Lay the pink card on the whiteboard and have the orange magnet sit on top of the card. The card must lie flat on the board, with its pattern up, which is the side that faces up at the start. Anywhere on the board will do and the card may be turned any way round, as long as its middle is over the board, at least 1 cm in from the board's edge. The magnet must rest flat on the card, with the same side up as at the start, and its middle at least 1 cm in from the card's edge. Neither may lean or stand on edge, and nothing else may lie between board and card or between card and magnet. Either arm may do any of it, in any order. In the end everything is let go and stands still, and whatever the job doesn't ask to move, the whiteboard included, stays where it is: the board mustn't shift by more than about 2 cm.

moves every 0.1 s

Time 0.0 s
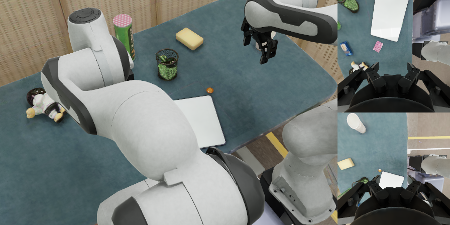C555 R566712451500600499544499410085e617628346 L454715398501600498542498409085e504628292

R494513505500496500471 L499512508500503500500
R487525510500491500471 L499525515500506500500
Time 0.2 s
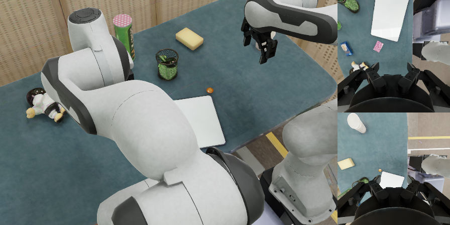C555 R565713452500600499545499411077e617628346 L453716398500600499541499409085e504628293

R482537515500487500475 L499537522500509500500
R479547517499485499484 L499546525499510499500
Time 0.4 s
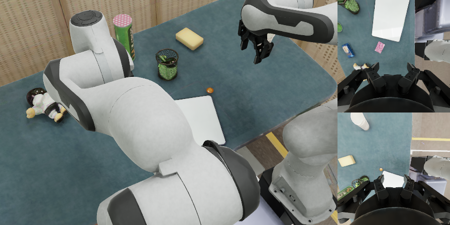C555 R563717454499600500550501414059e616626349 L453720402500600500538500408085e502626296

R478552518499484499494 L499550526498511499500
R478552518498484499500 L499550526498511499500
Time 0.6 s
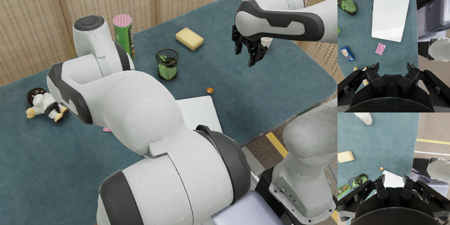C555 R560721456499600500555501416056e614625354 L453725404500600500535500406085e500625300

R479551518499483499500 L499549527499512499500
R479550519499483499500 L498548527499512499500
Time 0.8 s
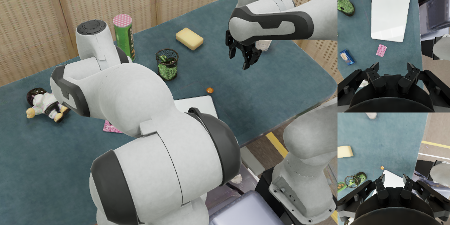C555 R556730459499600500563501422056e611622362 L453733409500600500529500404085e496622308

R480549519499483499500 L498547527499511500500
R480549519499484499500 L498547527499511500500
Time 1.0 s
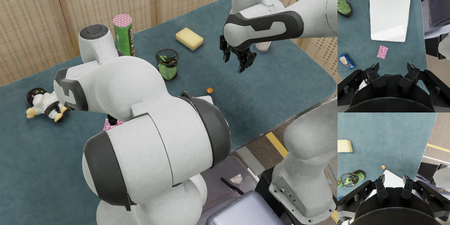C555 R553736461499600500569501427056e607621368 L453739412500600500524500403085e493621315

R480549520499484499500 L497547528499511500500
R479548522499484499500 L497546529499512499500
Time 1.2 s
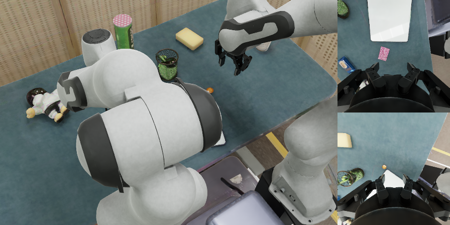C555 R550742463499600501574501433056e604620375 L453745416500600500519500402085e490620322

R479548523499483499500 L496547529498512499500
R478549524499483499500 L496548530498512499500
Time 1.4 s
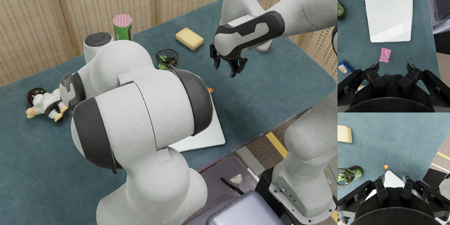C555 R547748465499600501579501439056e600620381 L452751419500600500514500401085e487620329

R479550523499483499500 L496548530499511500500
R480552522499484499500 L496550528499511500500
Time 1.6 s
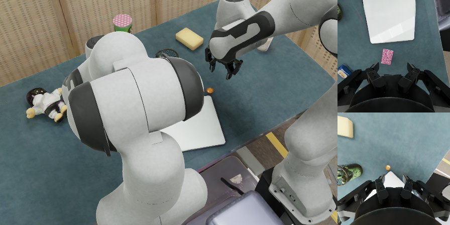C555 R544754468499600501584501445056e595621388 L452757423500600500509500400085e484621337

R481553521499484499500 L497551526499511500500
R483551519499485499500 L497549524499511500500
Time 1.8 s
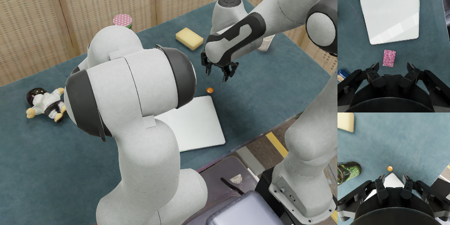C555 R542761470499600500587501451056e591623395 L452764426500600500504500400085e481623345

R487541515499488499500 L497539519499509500500
R490536512499489499500 L498535515499508500500
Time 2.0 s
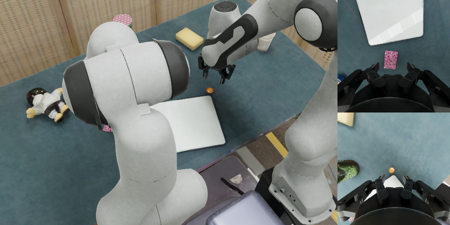C555 R540766471500600500590500456056e587625400 L451769428500600500500500400085e479625351

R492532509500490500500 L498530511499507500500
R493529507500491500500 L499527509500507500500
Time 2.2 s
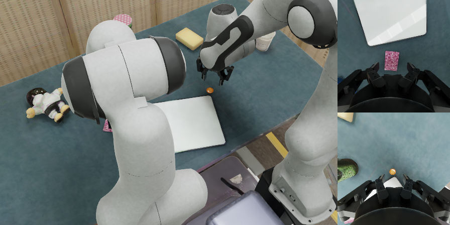C555 R540770472500600500592500460056e585626403 L451773429500600500498500400085e478627354

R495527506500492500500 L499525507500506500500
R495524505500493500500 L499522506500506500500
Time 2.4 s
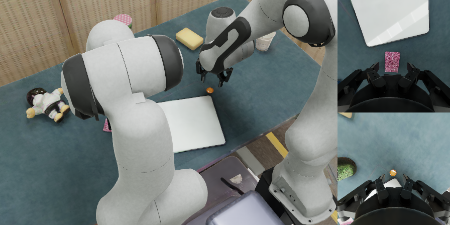C555 R539773473500600500593500463056e583627406 L451776430500600500496500400085e477628357

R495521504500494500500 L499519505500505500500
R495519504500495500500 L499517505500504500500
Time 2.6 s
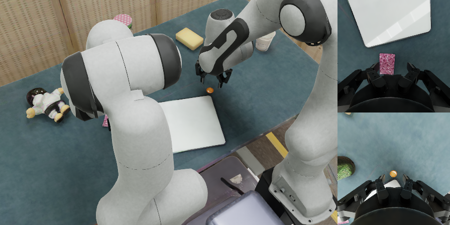C555 R539775473500600500594500465056e582628407 L451778430500600500494500400085e476629359

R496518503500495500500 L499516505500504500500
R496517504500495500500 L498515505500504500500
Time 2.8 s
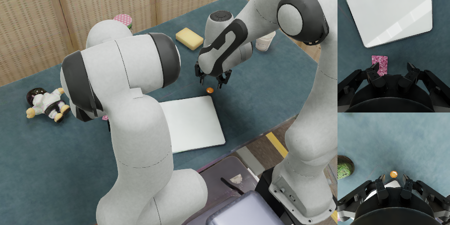C555 R539776473500600500594500466056e581629408 L451779430500600500493500400085e476629360

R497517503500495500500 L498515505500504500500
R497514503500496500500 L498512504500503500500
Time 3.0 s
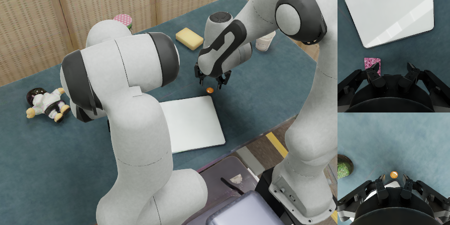C555 R539777473500600500595500467056e581630409 L451780431500600500492500400085e475630361

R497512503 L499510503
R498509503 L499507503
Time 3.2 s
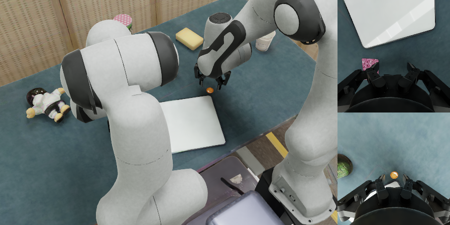C555 R538778473500600500595500468056e580630410 L451781431501600500492500400085e475631362

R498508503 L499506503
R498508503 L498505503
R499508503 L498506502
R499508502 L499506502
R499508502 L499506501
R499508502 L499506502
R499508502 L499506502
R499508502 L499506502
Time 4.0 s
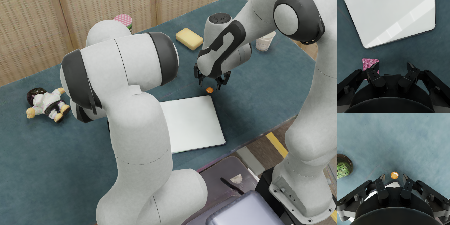C555 R538779473500600500595500469056e580630410 L451781431500600500492500400085e475631362

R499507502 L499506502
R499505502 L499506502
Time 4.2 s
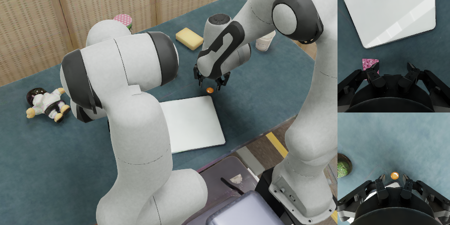C555 R538780473500600500595500470056e580631411 L451781431501600500491500400085e475631362

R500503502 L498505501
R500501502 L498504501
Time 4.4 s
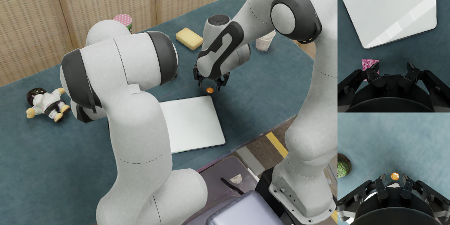C555 R538781474500600500595500470056e579631412 L451782431501600500491500400085e475631363

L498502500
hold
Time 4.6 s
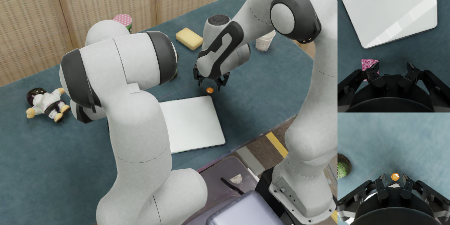C555 R538781474500600500595500470056e579632412 L451783431501600500490500400085e474631364

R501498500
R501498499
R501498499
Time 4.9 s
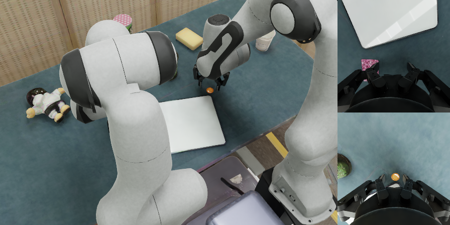C555 R538781474500600500595500470056e579632412 L451783431501600500490500400085e474631364

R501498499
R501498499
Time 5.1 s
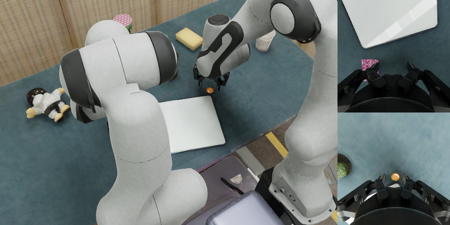C555 R538781474500600500595500470056e579632412 L451783431500600500490500400085e474631364

R501498499
R501498499
R501498499
R501498499 L497496514500501500500
R501498499 L494492528500502500500
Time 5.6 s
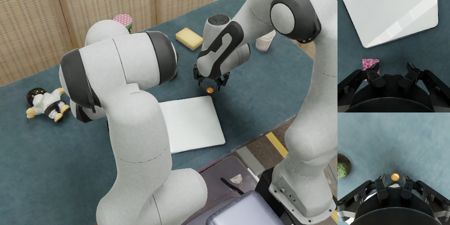C555 R538781474500600500595500470056e579632412 L450782433500600500490500401085e474632364

R501498499 L492490537500503500500
R501498499 L494493531
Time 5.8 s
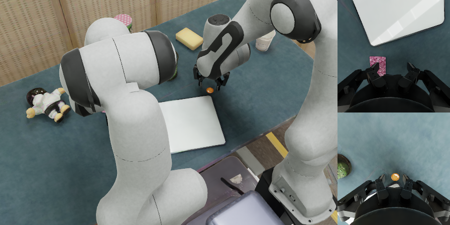C555 R538781474500600500595500470056e579632412 L450780437500600502489501401085e474632364

R501498499 L495500527498502500500
R500498499 L496506522497502500500
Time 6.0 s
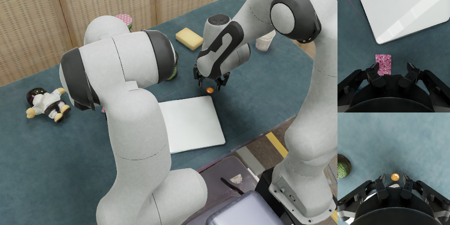C555 R538781474500600500595500470056e579632412 L448779443499600502487502401085e473633366

R500498499 L496509519497502499500
R501499499 L497509517497501499500
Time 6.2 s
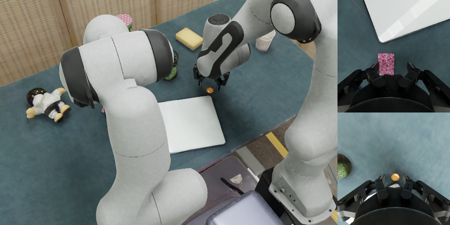C555 R538781474500600500595500470056e579631412 L447780446499600502486502401085e473635368

R501499498 L498507515
R501499498 L499506512
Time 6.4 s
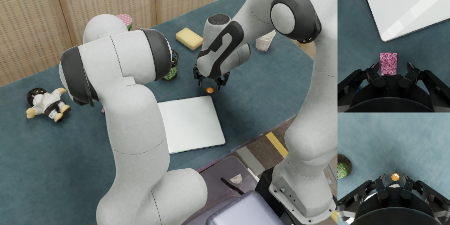C555 R538781474500600500595500470056e579631412 L447781448500600502486501401085e472636370

R501499498 L500504511
R501499498 L500503510498501500500
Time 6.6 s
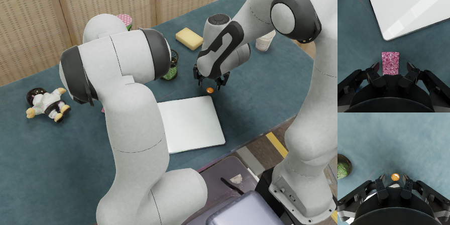C555 R538781474500600500595500470056e579631412 L446782450500600502486501401085e471637371

R501499498 L500503509
R501499498 L500503508
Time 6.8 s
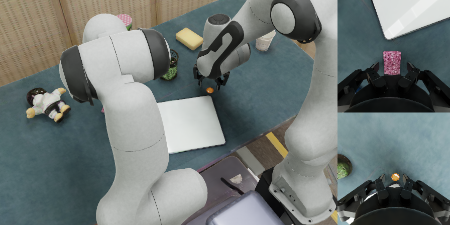C555 R538780474500600500595500470056e579631412 L446782451499600502485502401085e471638372

R501499498 L501502505
R501500498 L502501503
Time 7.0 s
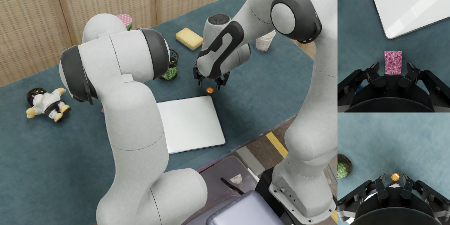C555 R538780474500600500595500470056e579631412 L446783452499600502485502401085e471638373

L503500501
L503500500
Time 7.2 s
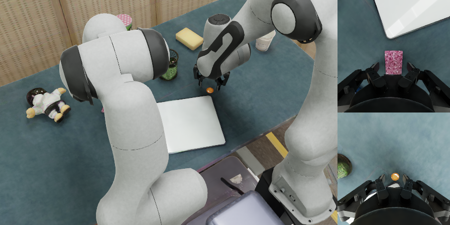C555 R538780474500600500595500470056e579631412 L446783452499600502485501401085e471639373

L503500499
L502500500
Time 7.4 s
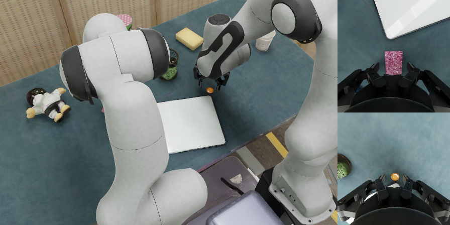C555 R538780474500600500595500470056e579631412 L446783452500600501485501401085e471639373

hold
hold
hold
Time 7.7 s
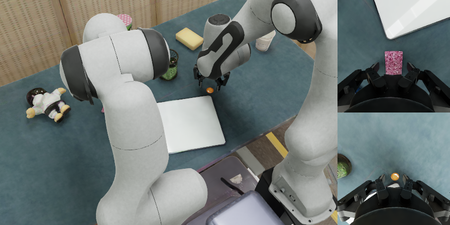C555 R538780474500600500595500470056e579631412 L446783452500600501485501401085e471639373

hold
hold
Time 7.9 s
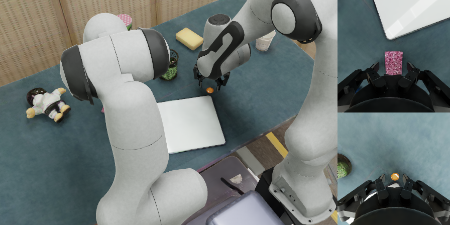C555 R538780474500600500595500470056e579631412 L446783452500600500485500401085e471639373

hold
hold
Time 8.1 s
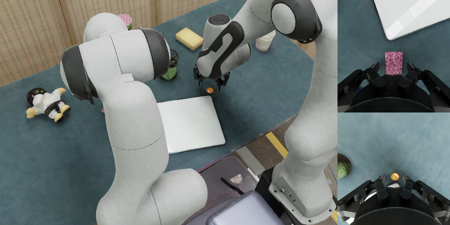C555 R538780474500600500595500470056e579631412 L447783452500600500485500401085e471639373

hold
hold
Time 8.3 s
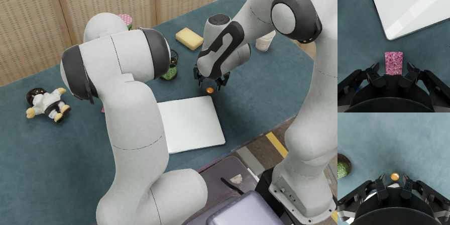C555 R538780474500600500595500470056e579631412 L446783452500600500485500401085e471639373

hold
hold
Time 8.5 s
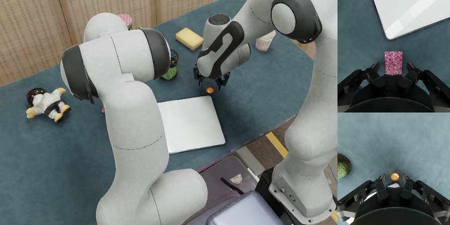C555 R538780474500600500595500470056e579631412 L446783452500600500485500401085e471639373

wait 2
L500502500
L500505500
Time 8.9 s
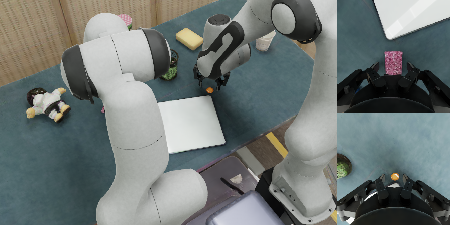C555 R538780474500600500595500470056e579631412 L446783452500600500485500401085e471639374

L499506501
L499508501
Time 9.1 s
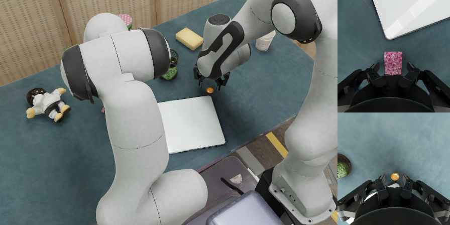C555 R538780474500600500595500470056e579631412 L446784452500600499485499401085e471639374

L499510502
L500509502
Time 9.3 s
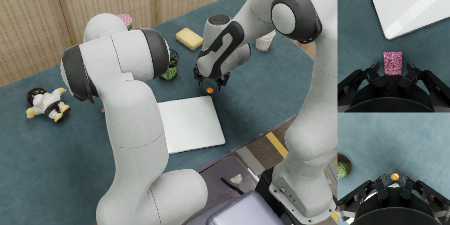C555 R538780474500600500595500470056e579631412 L446785451500600498485498401085e471640375

L500509503
L499509503
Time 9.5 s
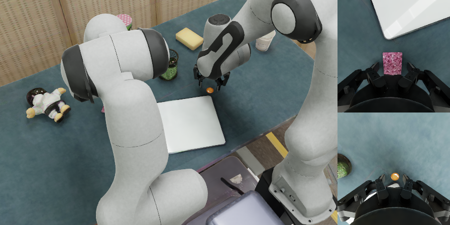C555 R538780474500600500595500470056e579631412 L446786451500600498485498401085e471641375

L499508504
L499509504
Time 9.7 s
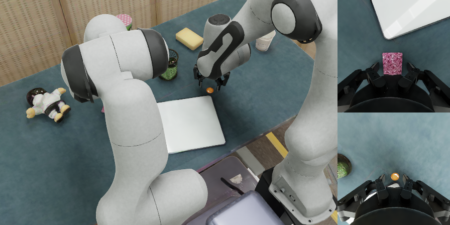C555 R538780474500600500595500470056e579631412 L446787451500600498485498401085e470641376

L499510504
L499510503
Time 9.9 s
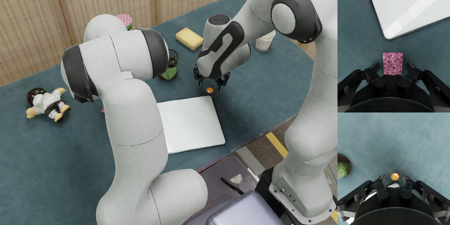C555 R538780474500600500595500470056e579631412 L446787451500600498485498401085e470641376

L499512503
L500500500500500500500
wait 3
R501503498 L500496500
R502506497 L500492500
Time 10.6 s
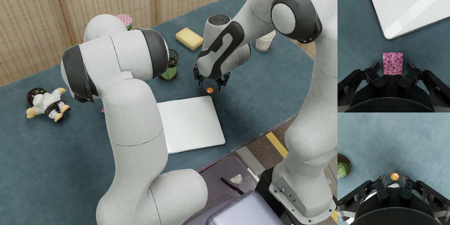C555 R538781474500600500595500470056e579631412 L446787451500600498485498401085e470641376

R502510497 L500492500
R501513498 L500493500
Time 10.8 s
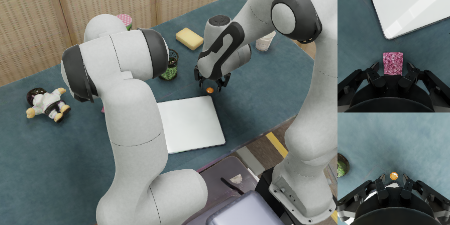C555 R539781473500600499595499470056e579631412 L446787452500600498485498401085e470641376

R500512500 L500494499500500500489
R499510502 L501495498500500500489
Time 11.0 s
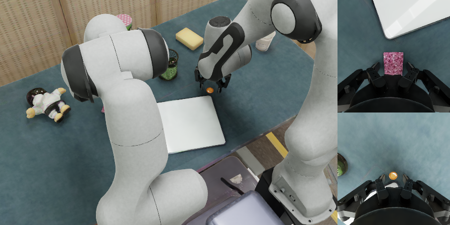C555 R539782472500600499595499470056e579631412 L446787452500600498485498401082e470641376

R498509503 L501495498500500500492
R497508504 L500497495
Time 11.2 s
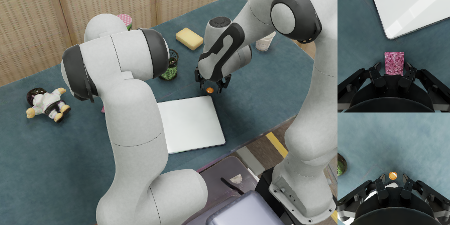C555 R539782472500600499595499470056e579631412 L446786453500600498484498401074e471641376

R497508504 L500497495
R497508504 L500497495
R497508504 L500497495
R497508504 L500497495
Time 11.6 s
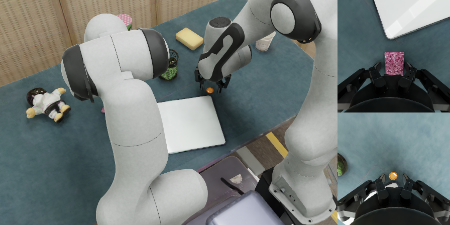C555 R539782472500600499595500470056e579631412 L446786453500600498484498401074e471641376

R498508503 L500497495
R498506502 L500497495
